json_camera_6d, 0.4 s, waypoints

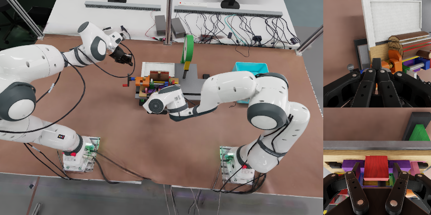R -20 -90 1073, 2 -24 97, -100 -3 1, 64. L -195 -277 1029, 46 26 85, 88 -4 -47, 0. Camera 1113, 1 -41 -91
{"right": {"position": [-0.020, -0.090, 1.073], "rotation": [-0.027, 0.969, 0.245, -1.000, -0.030, 0.008], "gripper": 0.064}, "left": {"position": [-0.195, -0.277, 1.029], "rotation": [0.084, -0.966, 0.246, 0.881, -0.043, -0.470], "gripper": 0.000}}

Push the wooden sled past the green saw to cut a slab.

{"right": {"position": [-0.020, -0.090, 1.072], "rotation": [-0.026, 0.969, 0.245, -1.000, -0.029, 0.008], "gripper": 0.064}, "left": {"position": [-0.171, -0.337, 1.071], "rotation": [-0.409, -0.770, 0.490, 0.809, -0.554, -0.196], "gripper": 0.000}}
